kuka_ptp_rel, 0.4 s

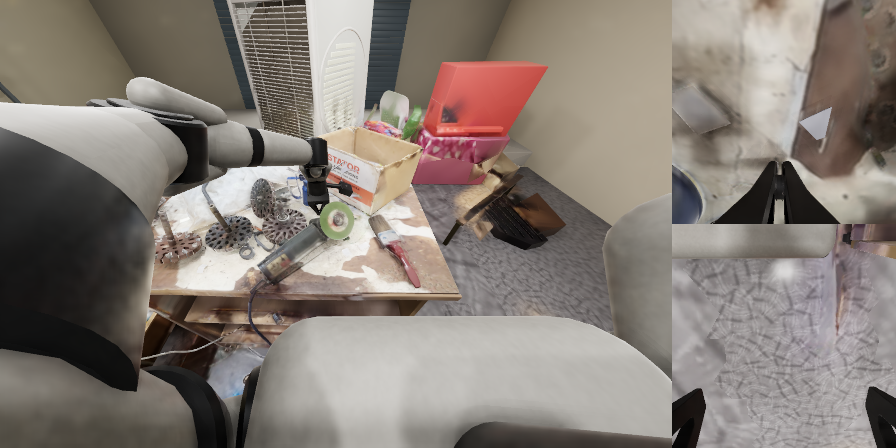R joints -34 73 -108 -115 -4 37 -3, 121 -261 -209, -1 0 -100, 100 0 -1, 89. L joints -79 24 -85 -73 22 42 -57, 548 115 19, 0 0 -100, -99 -11 0, 5. Torso joints 552. Base. Camera 64 59 459, 70 0 -72, 0 -100 0

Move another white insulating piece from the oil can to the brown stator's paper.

L: PTP_REL {A1 -6.34, A2 3.31, A3 -0.61, A4 -3.26, A5 -0.19, A6 -2.73, A7 -5.02}
L: GRIP(0.7)
